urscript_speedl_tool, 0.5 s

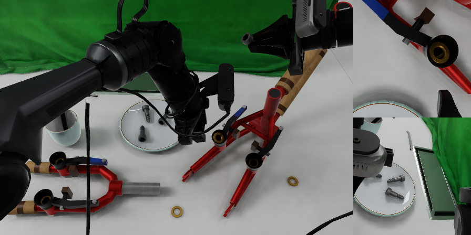R 159 258 424, -81 46 36, 17 -40 90, 12. L 62 398 326, 39 92 6, -11 11 -99, 36. Camera 536, 3 75 67, 100 -3 0

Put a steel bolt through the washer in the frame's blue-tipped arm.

speedl(in_tool([0.000, 0.000, 0.000, 0.00, 0.00, 0.00]), a=5) # right
rq_move(255) # right
speedl(in_tool([-0.044, -0.008, -0.030, -0.26, 0.22, -1.94]), a=5) # left
rq_move(163) # left
